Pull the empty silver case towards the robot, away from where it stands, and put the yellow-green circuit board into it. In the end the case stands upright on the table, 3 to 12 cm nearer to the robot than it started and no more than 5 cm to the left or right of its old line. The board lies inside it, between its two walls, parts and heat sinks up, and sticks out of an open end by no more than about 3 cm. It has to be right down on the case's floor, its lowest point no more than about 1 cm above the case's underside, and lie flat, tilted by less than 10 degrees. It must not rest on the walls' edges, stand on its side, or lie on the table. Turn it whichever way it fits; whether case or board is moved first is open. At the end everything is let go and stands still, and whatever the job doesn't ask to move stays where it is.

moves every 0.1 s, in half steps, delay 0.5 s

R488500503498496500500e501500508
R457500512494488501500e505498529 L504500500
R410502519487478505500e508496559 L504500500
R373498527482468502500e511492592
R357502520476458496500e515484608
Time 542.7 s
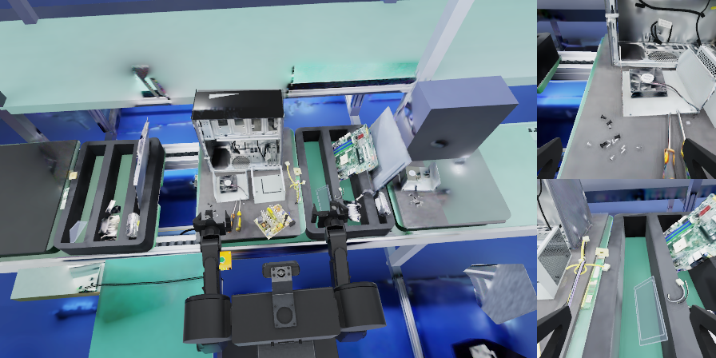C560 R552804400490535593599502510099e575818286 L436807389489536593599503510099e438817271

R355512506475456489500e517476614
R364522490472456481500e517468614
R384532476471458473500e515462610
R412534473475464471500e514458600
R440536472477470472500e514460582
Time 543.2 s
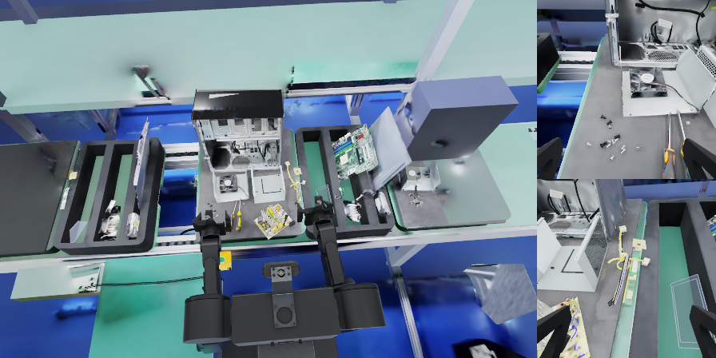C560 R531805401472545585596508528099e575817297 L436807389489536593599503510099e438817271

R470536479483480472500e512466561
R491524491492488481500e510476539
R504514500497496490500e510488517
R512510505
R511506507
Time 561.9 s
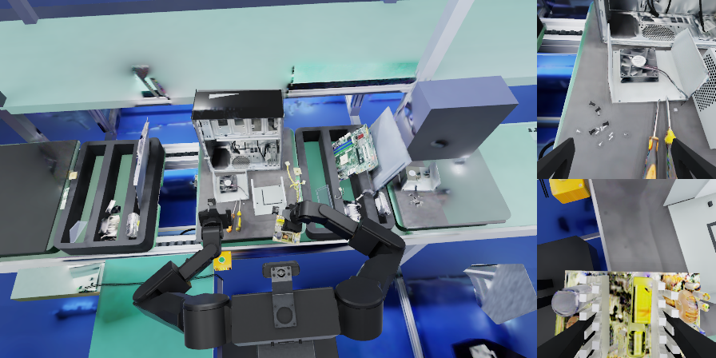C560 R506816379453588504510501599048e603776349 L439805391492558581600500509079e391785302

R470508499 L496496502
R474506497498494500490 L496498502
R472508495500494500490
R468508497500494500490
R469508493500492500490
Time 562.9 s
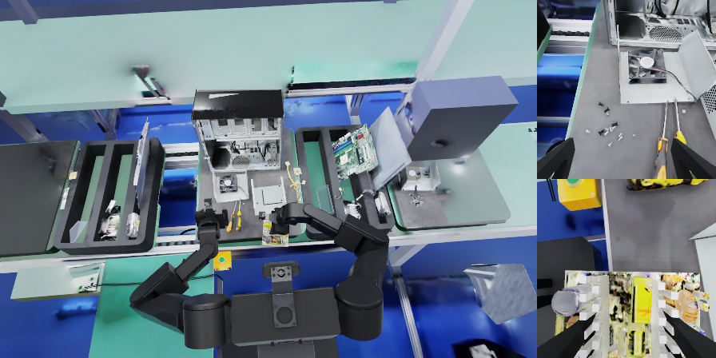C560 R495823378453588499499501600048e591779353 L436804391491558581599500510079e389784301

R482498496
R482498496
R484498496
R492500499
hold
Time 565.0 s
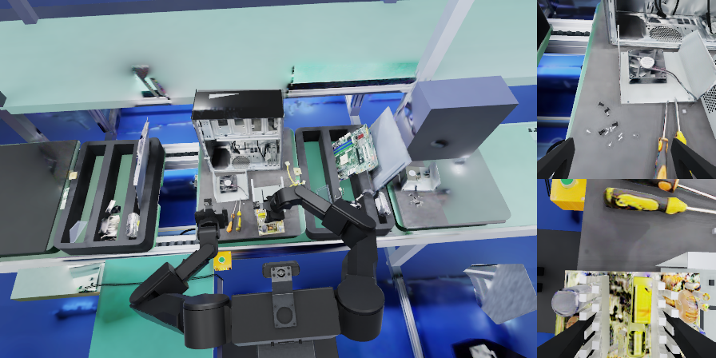C560 R488823392453588490480500598048e578770364 L436804391491558581599500510079e389784301

R500504540
R499508532
R499508526
R500504520
R502502516
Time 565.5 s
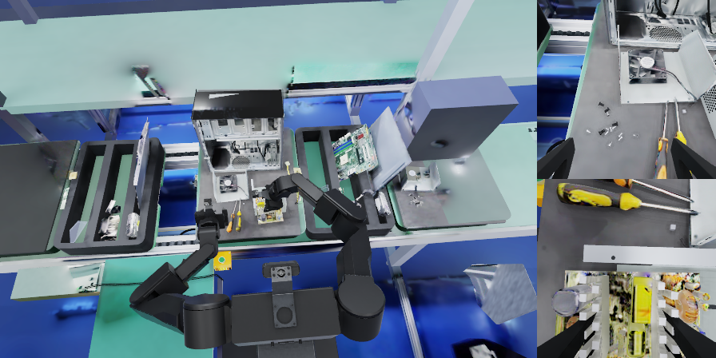C560 R487824405454588490480500598048e569764369 L436804391491558581599500510079e389784301

R500502516
R498504516
R496504516
R501504512
R503502508
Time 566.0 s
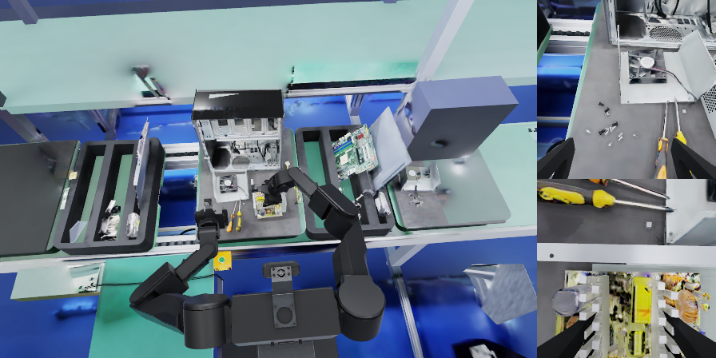C560 R486825411454588490481501598048e562760371 L436804391491558581599500510079e389784301

R503500506
R502500504
R502498502
hold
hold
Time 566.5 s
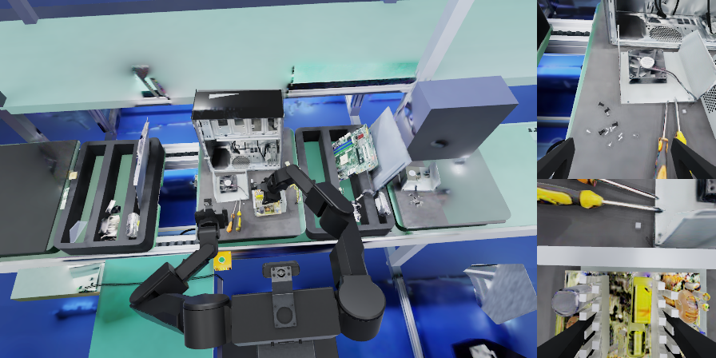C560 R485826414454588491482501598048e558758372 L436804391491558581599500510079e389784301

hold
hold
hold
hold
hold
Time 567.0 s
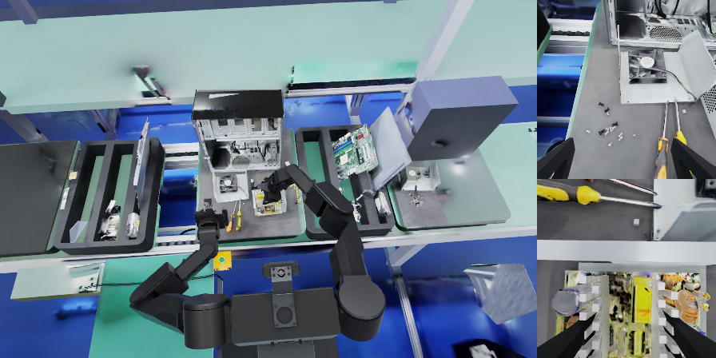C560 R485826414454588491482501598048e558758372 L436804391491558581599500510079e389784301

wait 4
R496506500
R494512499
R498518502
R496520500
R492512497500498498519
R494508497500498500518
R496506500498500500517
R503516494
R505524490496502496500
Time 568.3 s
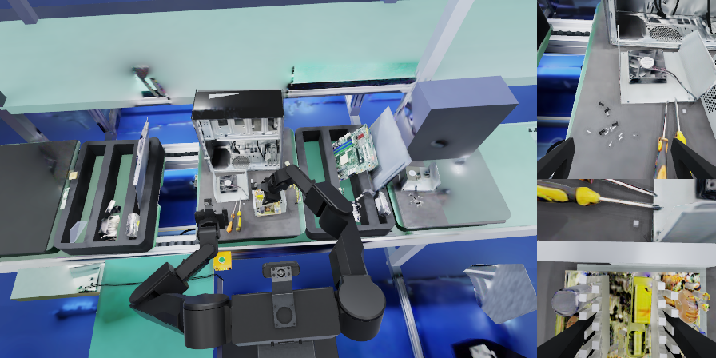C560 R485827414453588491482501598048e557757372 L436804391491558581599500510080e389784301

R505524490
R501520490
R505498492
R505470494
R506426499502500502507
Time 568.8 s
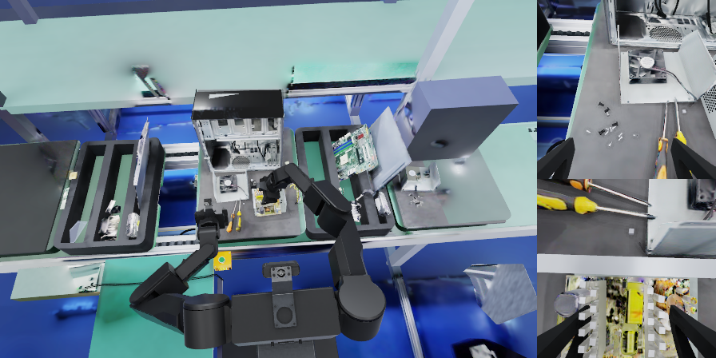C560 R484825415452587491481499598065e556756373 L436804391491558581599500510080e389784301

R518402502504500504507
R534390505504500504509
R538384504506500503506
R528396503508498503506
R522414500506498505500
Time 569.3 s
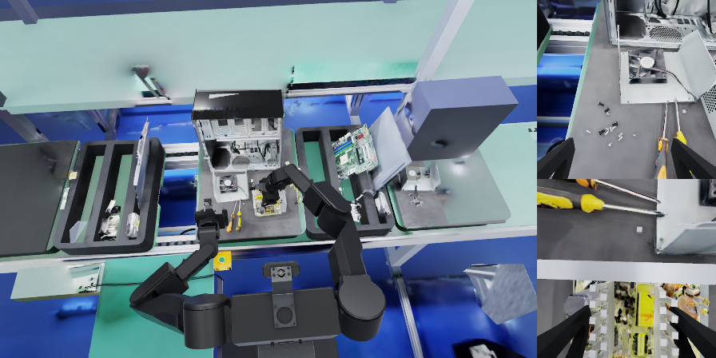C560 R483824413455589489481503598067e557757372 L436804391491558581599500510080e389784301

R514452501
R514478505
R511490507
R513490507
R513492507
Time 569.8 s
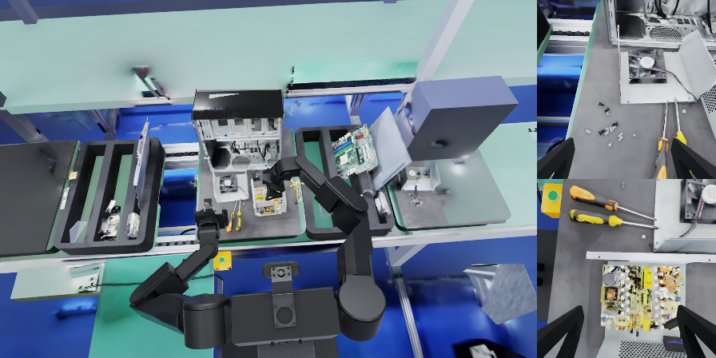C560 R489802411455588489481503598078e569752373 L436804391491558581599500510080e389784301

R511490507
R509492507
R504492504
R502492502
R500496500
hold
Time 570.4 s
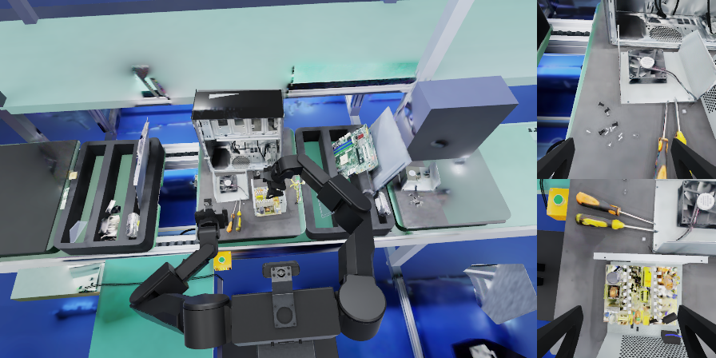C560 R490799411454588489480502598079e571751373 L436804391491558581599500510080e389784301

hold
hold
hold
hold
hold
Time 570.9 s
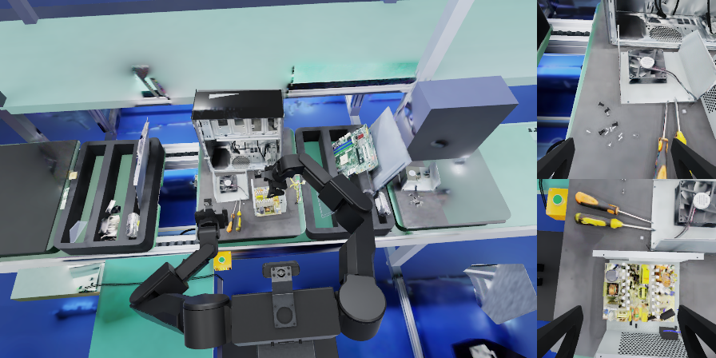C560 R490798411454588490481501598079e572750373 L436804391491558581599500510080e389784301

hold
hold
hold
hold
hold
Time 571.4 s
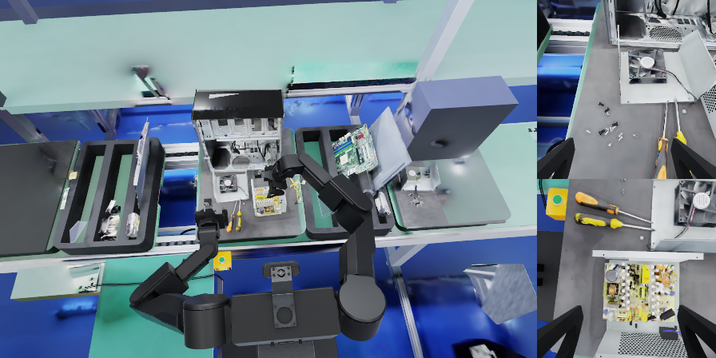C560 R490798411454588490481501598079e572750373 L436804391491558581599500510080e389784301

hold
hold
hold
hold
hold
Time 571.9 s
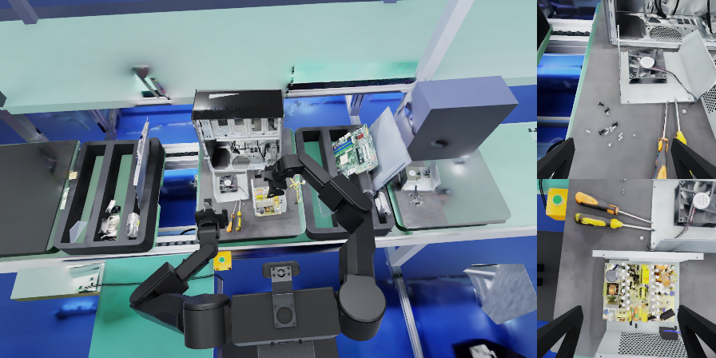C560 R490797411454588490481501598079e572750373 L436804391491558581599500510080e389784301

done
